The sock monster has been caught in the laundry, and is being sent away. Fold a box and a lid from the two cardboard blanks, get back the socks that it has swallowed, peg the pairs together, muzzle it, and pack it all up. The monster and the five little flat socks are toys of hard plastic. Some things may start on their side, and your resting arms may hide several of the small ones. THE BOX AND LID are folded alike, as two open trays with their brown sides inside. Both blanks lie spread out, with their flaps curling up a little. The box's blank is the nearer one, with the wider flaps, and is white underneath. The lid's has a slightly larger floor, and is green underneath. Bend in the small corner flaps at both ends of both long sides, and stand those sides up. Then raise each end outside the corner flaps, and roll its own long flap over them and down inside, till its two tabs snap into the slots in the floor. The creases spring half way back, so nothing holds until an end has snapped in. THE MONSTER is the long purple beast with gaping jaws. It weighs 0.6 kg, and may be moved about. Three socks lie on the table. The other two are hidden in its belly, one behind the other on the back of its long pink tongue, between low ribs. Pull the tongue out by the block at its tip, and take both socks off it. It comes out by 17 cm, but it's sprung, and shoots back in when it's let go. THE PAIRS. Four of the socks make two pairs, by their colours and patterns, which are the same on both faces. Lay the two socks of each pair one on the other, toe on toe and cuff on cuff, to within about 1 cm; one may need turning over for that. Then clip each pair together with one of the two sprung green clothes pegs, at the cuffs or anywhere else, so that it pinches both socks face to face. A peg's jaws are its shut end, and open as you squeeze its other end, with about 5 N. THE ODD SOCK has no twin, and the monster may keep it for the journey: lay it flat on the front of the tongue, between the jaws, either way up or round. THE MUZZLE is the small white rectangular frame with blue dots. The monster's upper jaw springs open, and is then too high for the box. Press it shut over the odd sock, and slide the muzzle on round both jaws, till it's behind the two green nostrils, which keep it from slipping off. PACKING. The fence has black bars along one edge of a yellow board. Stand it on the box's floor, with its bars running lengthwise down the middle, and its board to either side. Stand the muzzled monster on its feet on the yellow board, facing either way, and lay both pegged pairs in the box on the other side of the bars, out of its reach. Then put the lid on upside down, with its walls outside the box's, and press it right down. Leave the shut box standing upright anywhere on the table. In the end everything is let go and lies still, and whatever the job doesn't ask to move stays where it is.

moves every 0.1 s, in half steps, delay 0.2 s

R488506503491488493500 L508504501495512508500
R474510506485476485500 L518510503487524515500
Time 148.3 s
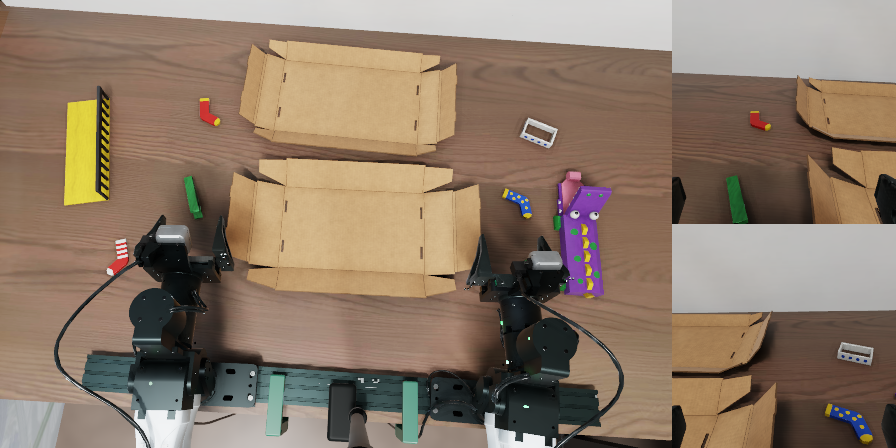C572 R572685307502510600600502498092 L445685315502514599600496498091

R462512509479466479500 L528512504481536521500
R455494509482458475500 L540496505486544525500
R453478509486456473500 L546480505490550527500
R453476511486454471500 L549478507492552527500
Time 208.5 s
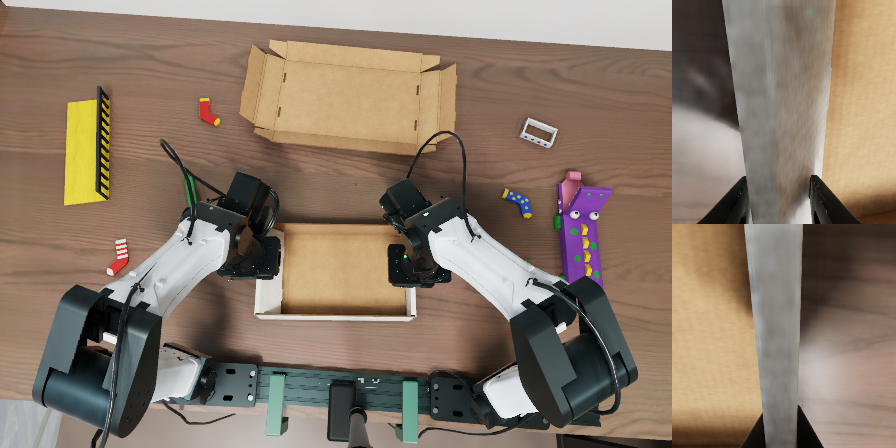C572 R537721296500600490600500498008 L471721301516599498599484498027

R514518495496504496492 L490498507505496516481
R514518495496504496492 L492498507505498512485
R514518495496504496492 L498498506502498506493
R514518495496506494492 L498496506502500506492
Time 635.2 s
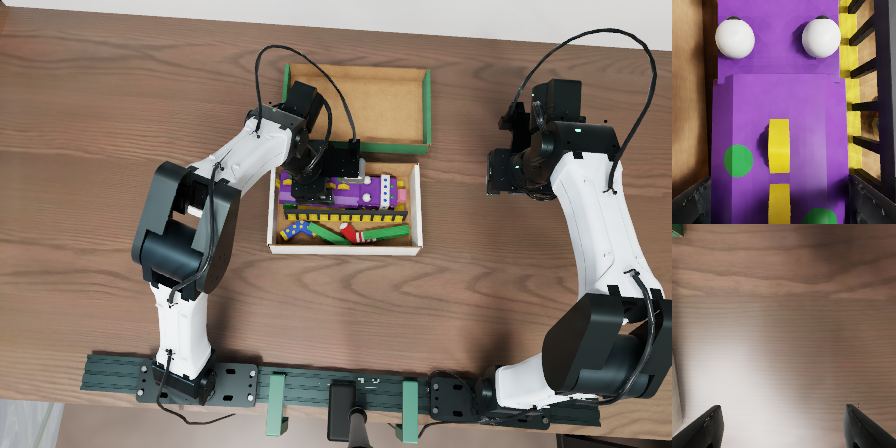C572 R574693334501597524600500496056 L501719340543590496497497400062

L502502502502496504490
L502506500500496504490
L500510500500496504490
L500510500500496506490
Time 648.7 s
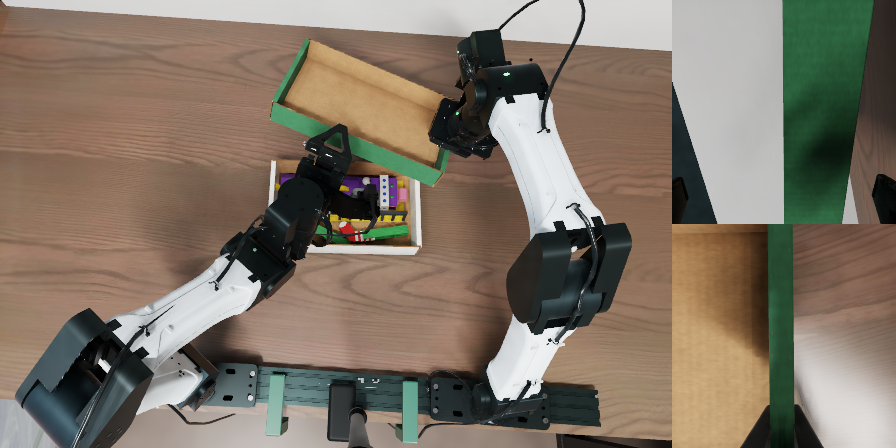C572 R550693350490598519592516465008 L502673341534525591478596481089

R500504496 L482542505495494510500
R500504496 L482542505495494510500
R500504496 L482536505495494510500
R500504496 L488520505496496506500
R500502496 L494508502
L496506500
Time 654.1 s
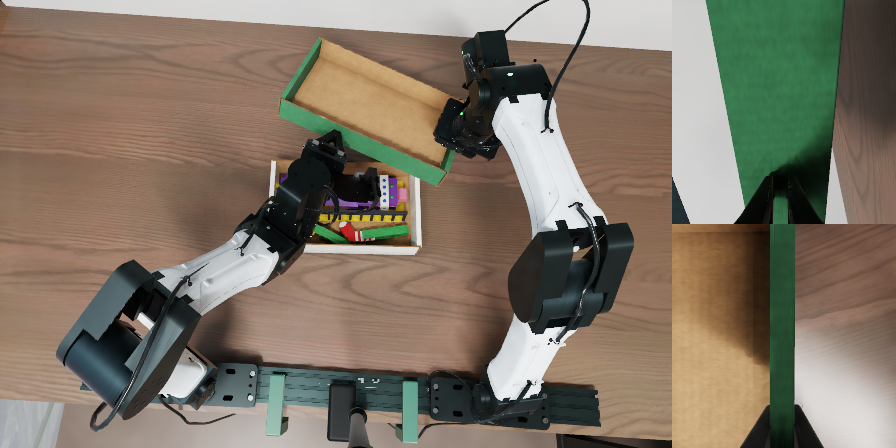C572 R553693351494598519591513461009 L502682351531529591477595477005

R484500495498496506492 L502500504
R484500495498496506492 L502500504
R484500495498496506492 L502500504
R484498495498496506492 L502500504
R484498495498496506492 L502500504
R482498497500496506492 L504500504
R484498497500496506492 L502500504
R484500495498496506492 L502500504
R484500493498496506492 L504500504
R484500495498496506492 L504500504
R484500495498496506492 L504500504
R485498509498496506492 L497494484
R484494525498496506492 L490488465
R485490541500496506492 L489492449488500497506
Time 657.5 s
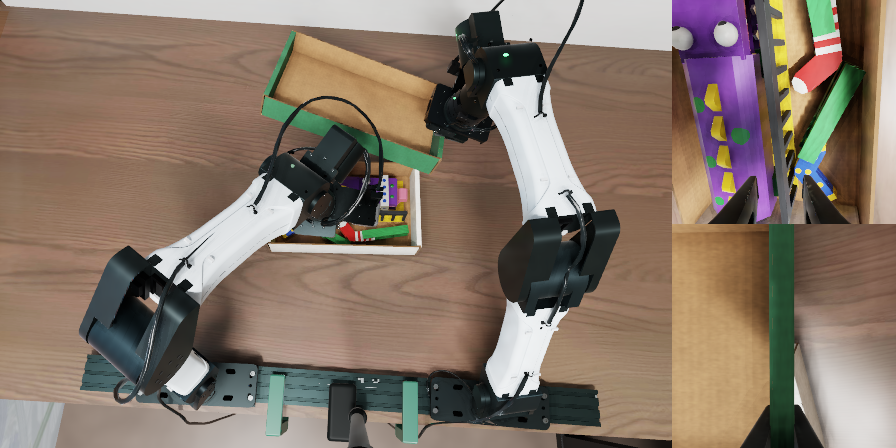C572 R547690355484597517594520473009 L498703323514597519492521402022

R531514514499520490492 L527534484473492486500
R531514514499520490492 L523530484479496489500
R531514514499520490492 L519528491487498489500
R531514514499520490492 L516526495493498490500
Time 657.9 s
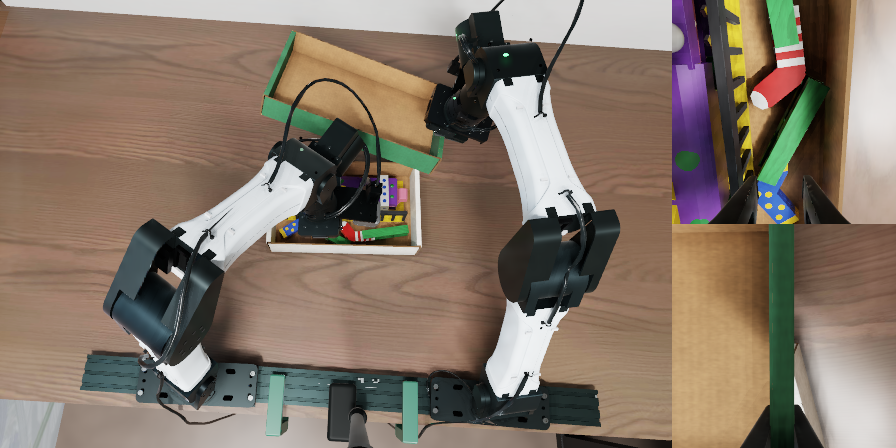C572 R547690355484597517594520473009 L499709320515599502497502400022

R531514514499520490492 L512526493495498492500
R527514512497518492492 L505522486494498496500
R521512509498516494492 L505522486494498496500
R515506507500510496492 L505520488494500496500
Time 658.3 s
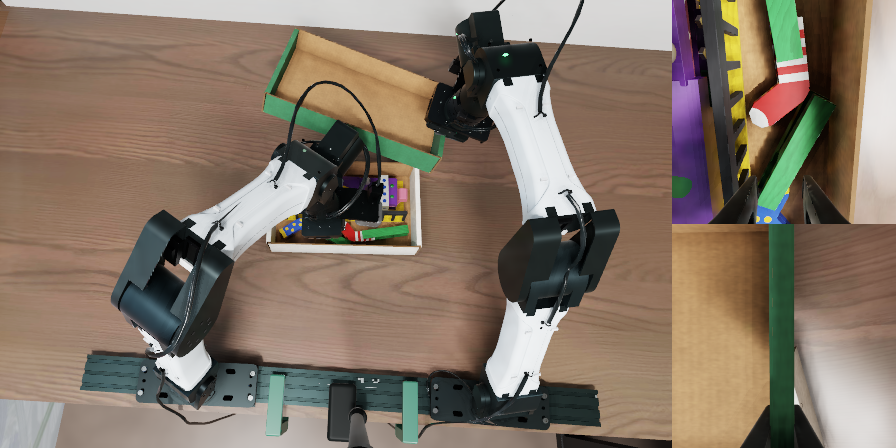C572 R548691356486597518594519470009 L501712320518598501498501400022

R511500507500508498492 L505524488494500496500
R510498505500506498492 L505524488494500496500
R508498505 L505524488494500496500
R508500503 L505518488494500496500
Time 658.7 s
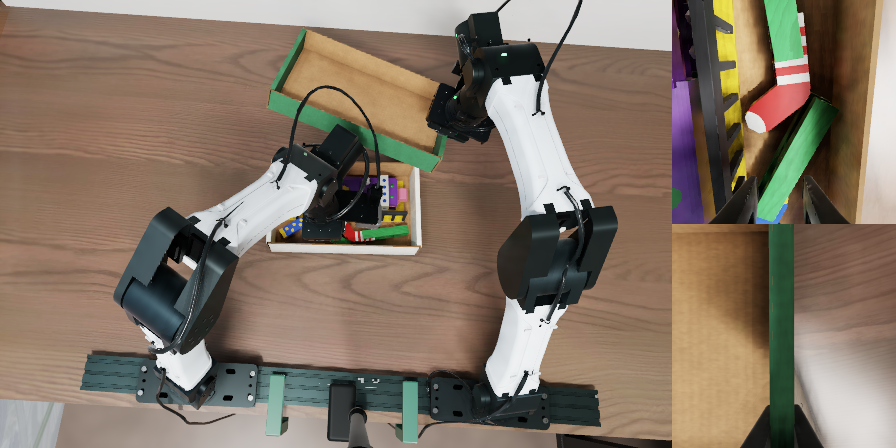C572 R549692357489598518593517467009 L501715320518598501498501400022

R508500503 L505514488494500496500
R508500503 L505508488496500496500
R508500503 L505506490496500496500
R508502501 L505506488496500496500
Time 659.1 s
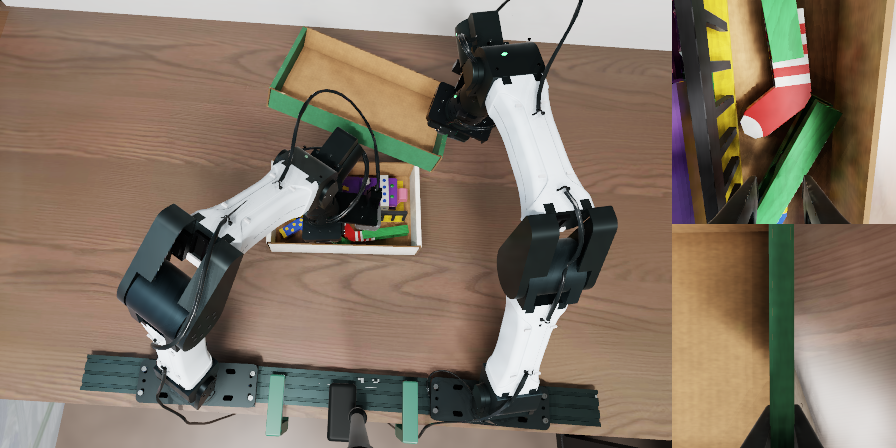C572 R549692357489598518593517467009 L501717320518598500498500400022

R508502501 L505504490496500496500
R508502501 L505504490496500496500
R508502501 L505504490496500496500
R508502501 L505504490496500496500
R508502501 L505504490496500496500
R508502501 L505504490
R508500501 L506502494
R506500502 L504500496
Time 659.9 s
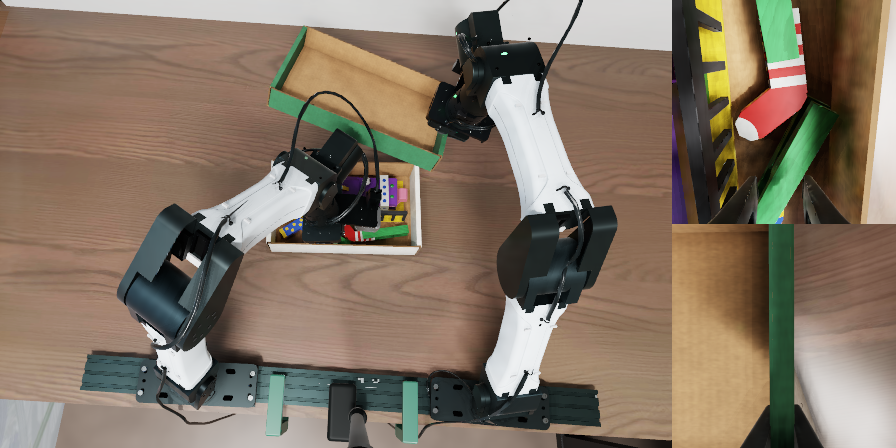C572 R549692357489598518593517466009 L501718320519598499498500400022

L504500498
hold
hold
hold
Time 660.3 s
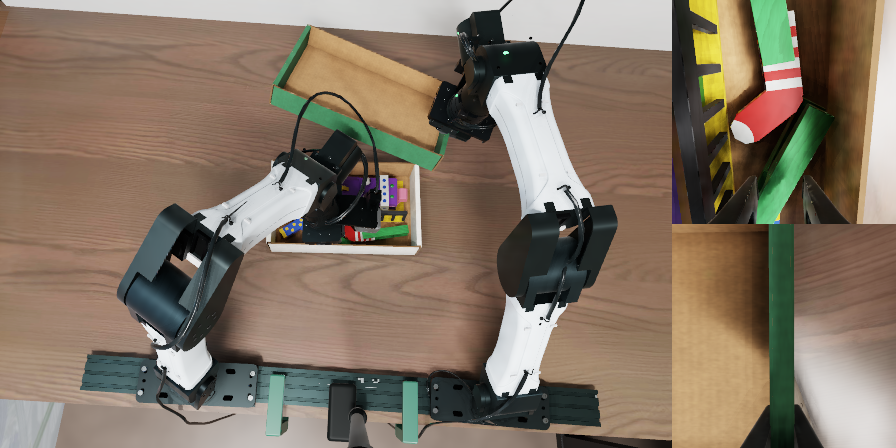C572 R550692357490598518592516465009 L501718319519598499498499400022

hold
hold
L502500498500500500516
L500500498500500500516
L500500500500500500508
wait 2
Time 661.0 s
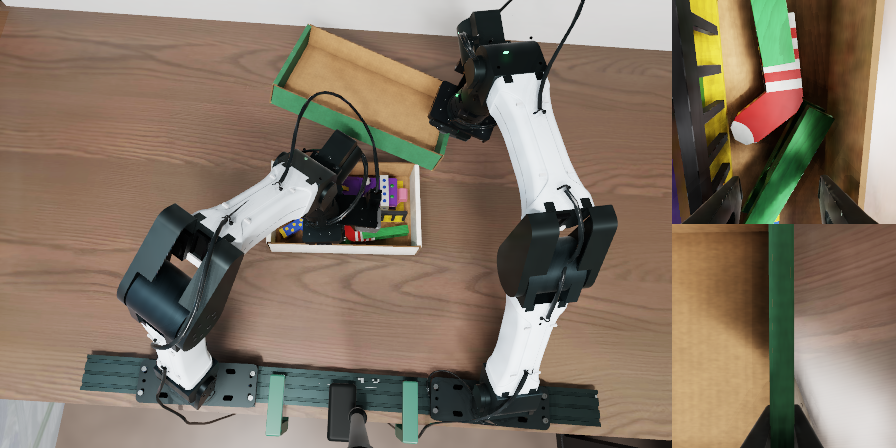C572 R550692357490598518592516465009 L501718319519598498499499400037

hold
L500500498500500500505
L500500500500500500505
hold
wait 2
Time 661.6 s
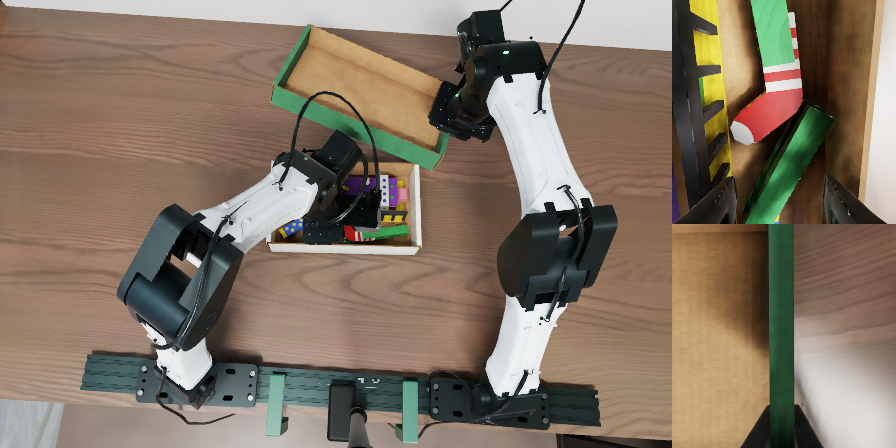C572 R550692357490598518592516465009 L501718319519598498499499400042

hold
L500500498500500500505
L500500498500500500505
hold
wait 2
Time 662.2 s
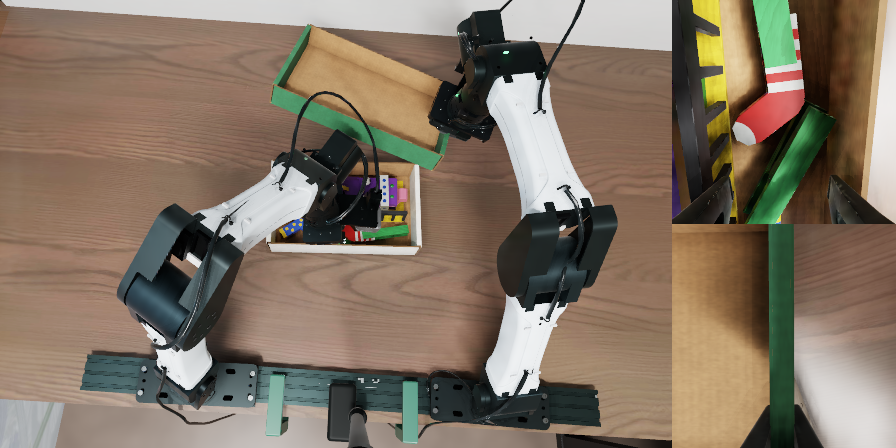C572 R550692357490598518592516465009 L501718319520598499499499400046

hold
L498500498498500500505
L498500498498500500505
hold
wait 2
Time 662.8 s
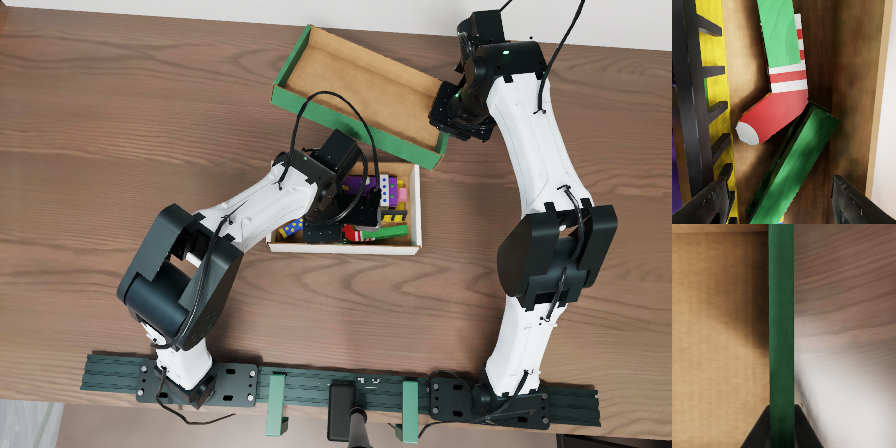C572 R550692357490598518592516465009 L501718320520598499499499400049

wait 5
L502500498500500500507
L502500498500500500507
hold
hold
hold
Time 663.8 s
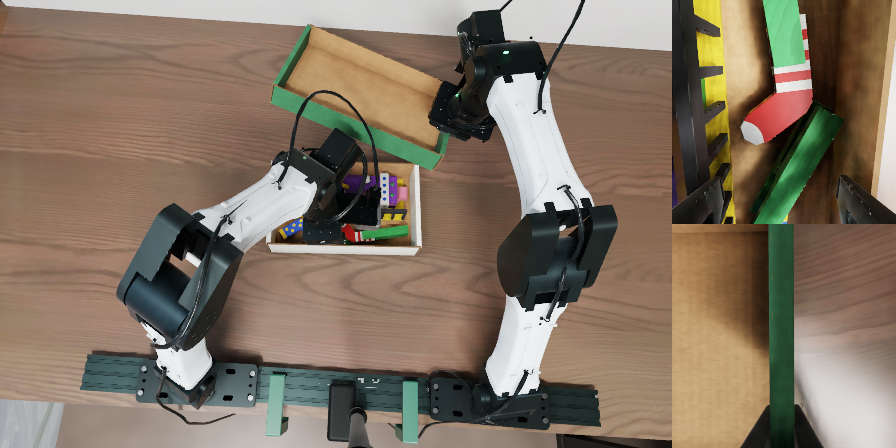C572 R550692357490598518592516465009 L501718320520598500499500400055

L500500496
L500500496
L500500496
L500500496
hold
L500500496
L500500496498500500506
L500500496498500500506
hold
L500502496
L500502494
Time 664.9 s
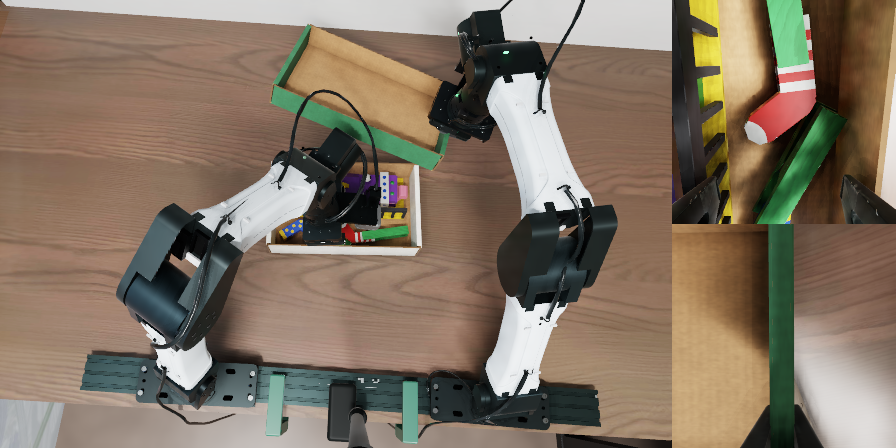C572 R550692357490598518592516465008 L501718320520598500499500400058

L500502496
L500502496
L500502496
L500502496
L500502494
L500502496
L500502496
L500502496
L500502496
L500502496
L500502496498500500486
L500502496498500500486
L502502500502500500492
L503500508
